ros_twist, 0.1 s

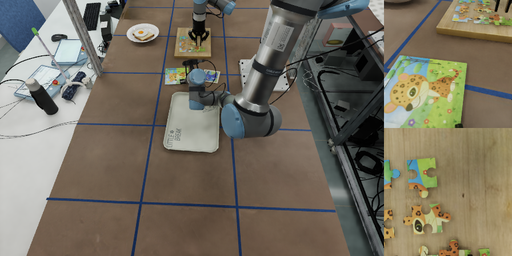R 380 -241 53, 0 -1 -100, -100 2 0, 23. L 432 75 19, 18 -68 -72, -97 -25 -1, 0. Camera 375 1115 984, 3 -59 -81, -100 -3 -1

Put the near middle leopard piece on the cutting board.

right_twist: {linear: {x: 0.005, y: -0.016, z: -0.020}, angular: {x: 0.00, y: 0.00, z: 0.00}}
right_gripper: {position: 0.023}
left_twist: {linear: {x: 0.000, y: 0.000, z: 0.000}, angular: {x: 0.00, y: 0.00, z: 0.00}}
left_gripper: {position: 0.000}
